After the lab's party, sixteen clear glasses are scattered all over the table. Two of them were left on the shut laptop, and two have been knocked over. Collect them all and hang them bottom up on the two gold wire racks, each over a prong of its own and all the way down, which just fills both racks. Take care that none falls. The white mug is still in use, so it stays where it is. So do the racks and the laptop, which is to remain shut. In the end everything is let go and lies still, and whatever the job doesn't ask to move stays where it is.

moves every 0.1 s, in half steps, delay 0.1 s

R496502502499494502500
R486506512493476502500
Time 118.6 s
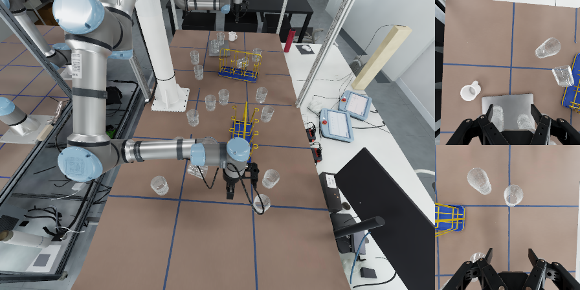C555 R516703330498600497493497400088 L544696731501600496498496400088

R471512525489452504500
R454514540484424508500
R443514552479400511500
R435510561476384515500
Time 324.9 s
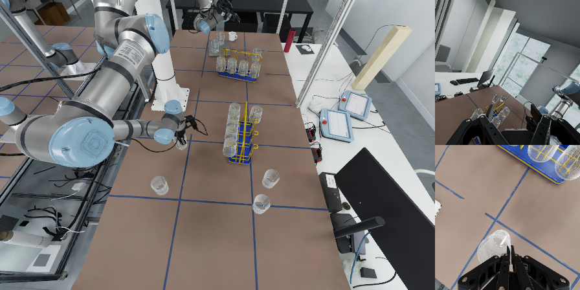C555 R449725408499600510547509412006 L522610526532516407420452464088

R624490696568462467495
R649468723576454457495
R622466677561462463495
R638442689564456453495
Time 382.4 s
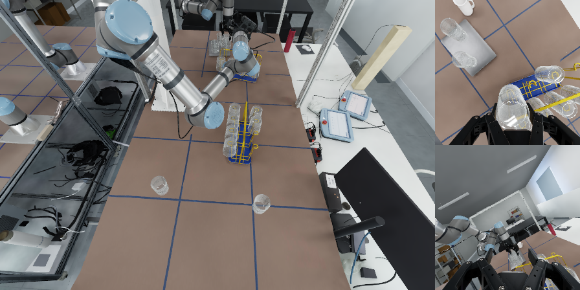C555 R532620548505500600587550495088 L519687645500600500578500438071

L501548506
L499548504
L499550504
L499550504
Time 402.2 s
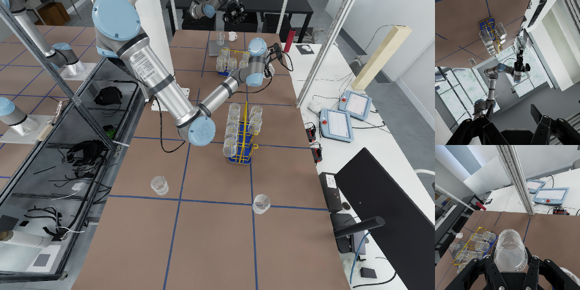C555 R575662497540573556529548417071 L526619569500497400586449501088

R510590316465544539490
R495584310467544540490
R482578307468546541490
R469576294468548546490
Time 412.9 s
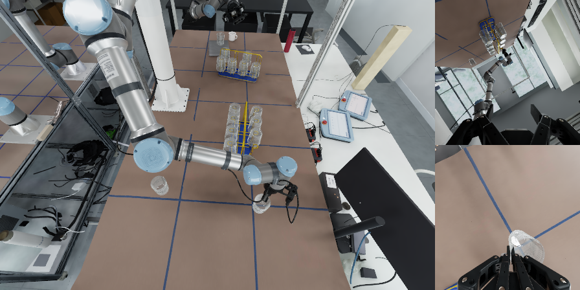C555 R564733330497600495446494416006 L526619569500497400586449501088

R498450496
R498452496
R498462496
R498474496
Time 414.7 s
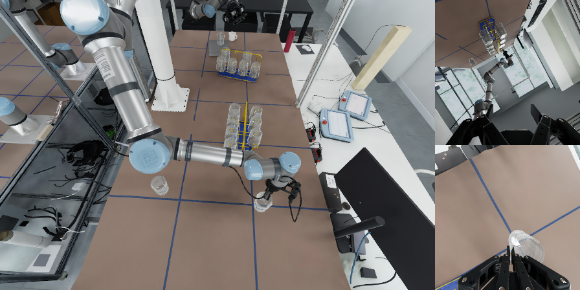C555 R564725330497600495446494416006 L526619569500497400586449501088

R492442602502468484495
R483420633504458478494
R472404655504454475495
R463396660503452472494
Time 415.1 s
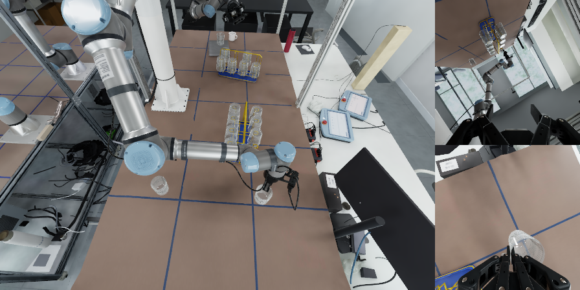C555 R564719340503600496455498411006 L526619569500497400586449501088

R458400650504456475494
R462418619503466480494
R471442581503476487495
R481464548500486493494
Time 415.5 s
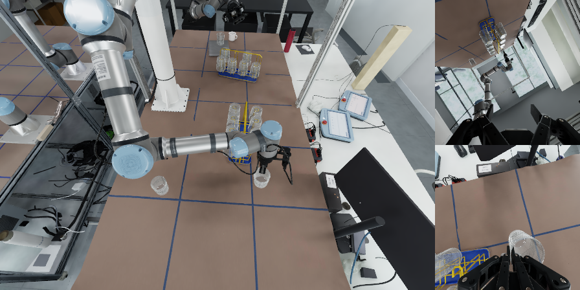C555 R559708358514599499472503404006 L526619569500497400586449501088

R489480527501492496494
R495490514
R498496506
R498498503
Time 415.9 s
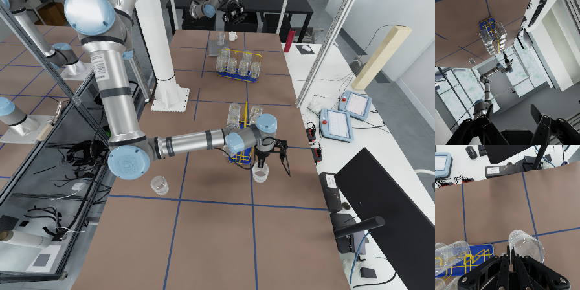C555 R558704362516599500476504403006 L526619569500497400586449501088

hold
hold
R507498510498498499495
R524492538499490494495
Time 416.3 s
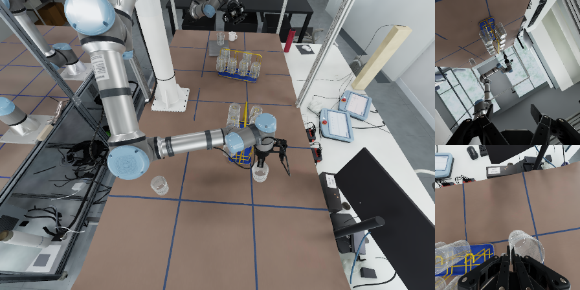C555 R557704363517599500477504403006 L526619569500497400586449501088

R548484585503476487495
R575470646505460476495
R597456713508444466495
R580460685508452470495
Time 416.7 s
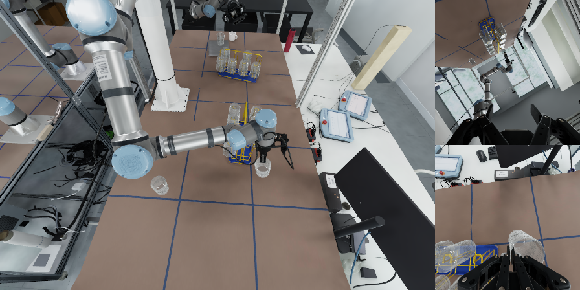C555 R561703368520598502482505402006 L526619569500497400586449501088

R584448736511442466494
R580430790516432457495
R562442744514444465495
R552420804520432457495
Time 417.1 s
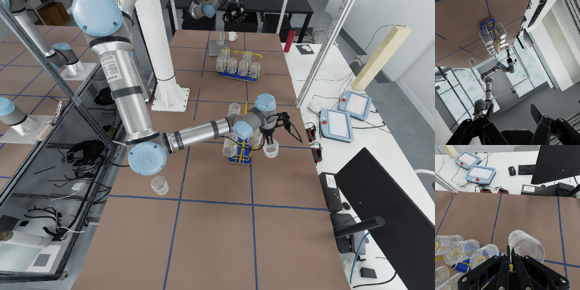C555 R571698394532594511507510401006 L526619569500497400586449501088

R532438731516448467495
R518414796523436460495
R507432727519450469495
R486402797527436458495
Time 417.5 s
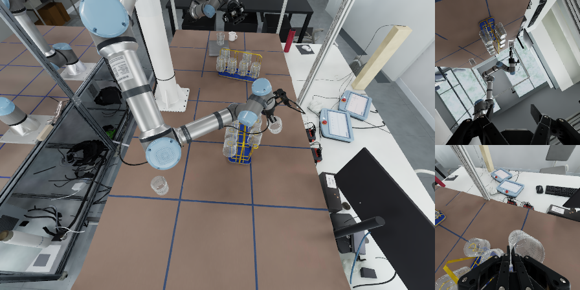C555 R577688431542586530537514408006 L526619569500497400586449501088

R482422731523452467495
R454390797532438459495
R458412730526452467495
R422378786536438460495
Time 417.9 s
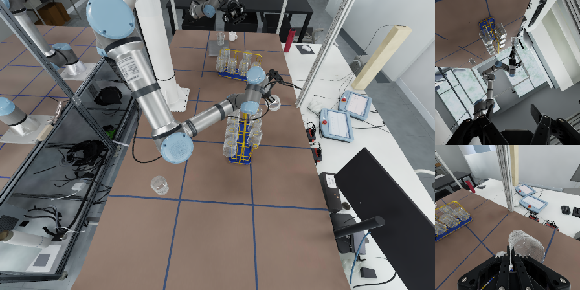C555 R575678462545575548559515421006 L526619569500497400586449501088

R434404717529452469495
R396370763540442460495
R415396700532456472495
R374364736542446464495
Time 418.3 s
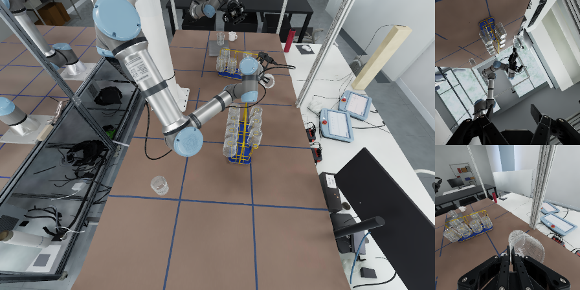C555 R567665492542561567577515438006 L526619569500497400586449501088

R399392677533458473495
R361362704543450467495
R392394651534462476495
R359368667543456470495
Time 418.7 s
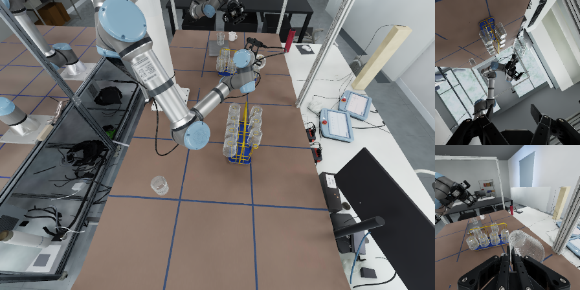C555 R553651516534544583590512457006 L526619569500497400586449501088

R337350667549452469495
R365376631542460474495
R354368625544460476495
R360376604543464477495
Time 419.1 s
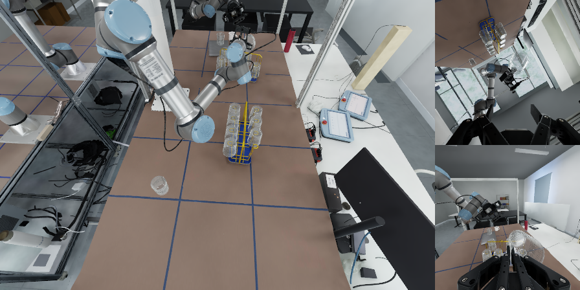C555 R536636535522524595597507476006 L526619569500497400586449501088

R369386589540466480495
R393408567532474484495
R427436542523482490495
R458460526513490493495
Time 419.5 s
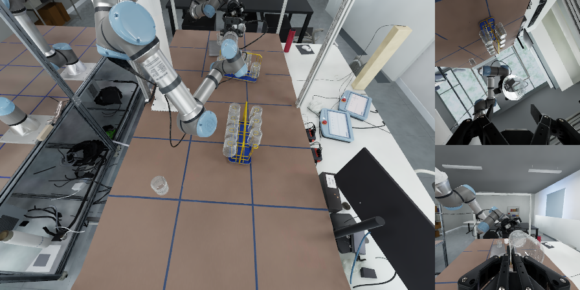C555 R522623546510509599599502489006 L526619569500497400586449501088

R477478513507494498495
R490488507
R496494505
R498496503
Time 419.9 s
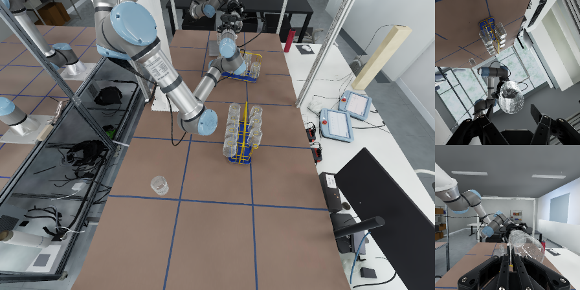C555 R517619548506503600600499494006 L526619569500497400586449501088

hold
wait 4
R501502511 L500500490
R501502521 L499500482
R500500530 L499500474
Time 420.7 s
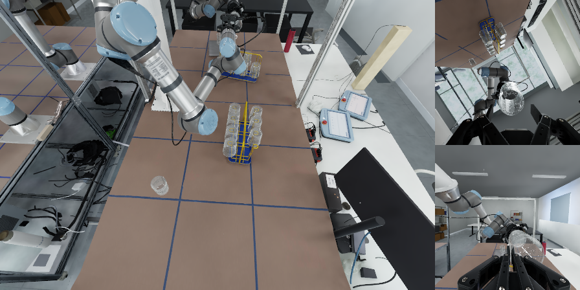C555 R517618549506503600600500494006 L526619569500497400586449501088

R500500533 L500498470
R500498533 L502498468
R499498524 L501500476
R501500516 L501500483
